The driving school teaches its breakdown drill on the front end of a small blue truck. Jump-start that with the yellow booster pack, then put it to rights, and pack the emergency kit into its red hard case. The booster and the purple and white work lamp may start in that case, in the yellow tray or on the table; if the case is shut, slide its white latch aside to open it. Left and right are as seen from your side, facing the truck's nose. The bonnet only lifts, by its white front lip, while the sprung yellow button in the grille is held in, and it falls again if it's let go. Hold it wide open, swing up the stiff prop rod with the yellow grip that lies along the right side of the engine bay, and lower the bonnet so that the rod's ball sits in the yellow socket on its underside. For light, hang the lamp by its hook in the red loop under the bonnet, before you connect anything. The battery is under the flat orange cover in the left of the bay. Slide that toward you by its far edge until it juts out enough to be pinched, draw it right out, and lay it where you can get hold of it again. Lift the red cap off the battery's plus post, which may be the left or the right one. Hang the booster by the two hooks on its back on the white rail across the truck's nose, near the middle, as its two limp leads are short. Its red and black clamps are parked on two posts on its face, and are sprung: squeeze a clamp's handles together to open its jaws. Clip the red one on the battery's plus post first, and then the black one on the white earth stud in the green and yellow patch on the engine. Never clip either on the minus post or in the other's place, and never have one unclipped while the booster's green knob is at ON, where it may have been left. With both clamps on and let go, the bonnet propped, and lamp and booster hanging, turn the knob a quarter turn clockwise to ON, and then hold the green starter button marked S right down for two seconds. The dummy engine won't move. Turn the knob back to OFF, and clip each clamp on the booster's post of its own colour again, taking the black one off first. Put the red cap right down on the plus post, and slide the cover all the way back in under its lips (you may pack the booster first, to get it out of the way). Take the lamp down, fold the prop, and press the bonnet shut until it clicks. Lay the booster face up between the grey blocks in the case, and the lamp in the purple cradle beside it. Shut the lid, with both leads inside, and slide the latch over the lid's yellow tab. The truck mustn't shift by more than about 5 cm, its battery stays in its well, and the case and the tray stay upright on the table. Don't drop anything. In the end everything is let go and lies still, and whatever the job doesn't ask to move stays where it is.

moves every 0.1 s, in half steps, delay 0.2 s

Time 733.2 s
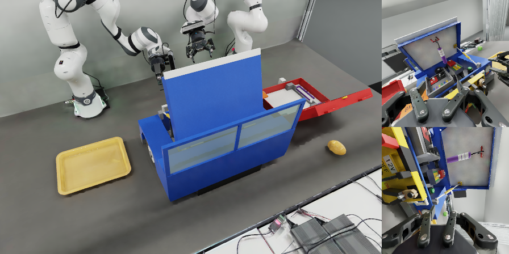C545 R461698516515525404492404474039e366600556 L513680545512531406405532498085e585597669

R456456435496508502500 L423584513494502500500
R455454433496510502500 L429592511492500503500
R451450421494512502500 L429604515490498503500
R460456439494508502500 L439594512
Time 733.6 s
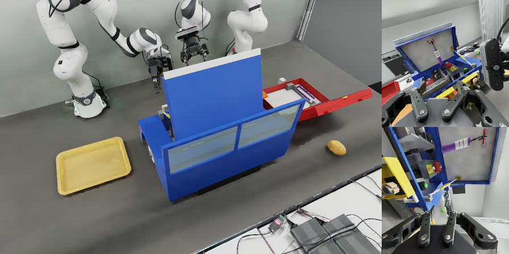C545 R456695506508525403492404475039e363600554 L505687548511522403405532496085e578597660

R460454435492508503500 L443604512496496502500
R459452431490510503500 L451610509494494502500
R455446421488512505500 L453620513492494505500
R464450436488508503500 L459608513496494502500
